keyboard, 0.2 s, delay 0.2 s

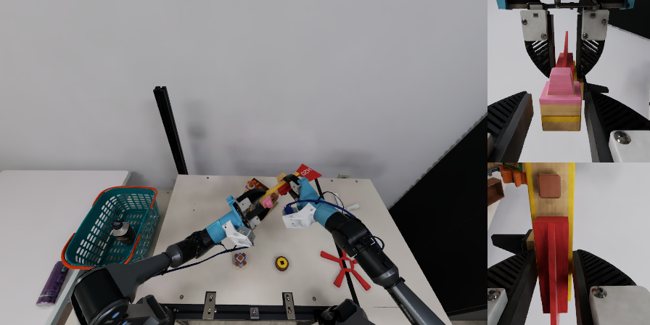R 165 515 413, -39 32 86, -36 -92 17, 31. L 82 535 364, 83 -25 51, 37 91 -16, 47. Camera 853, 2 71 70, 100 -3 0

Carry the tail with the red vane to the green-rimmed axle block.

R> x31 L> f1 s1
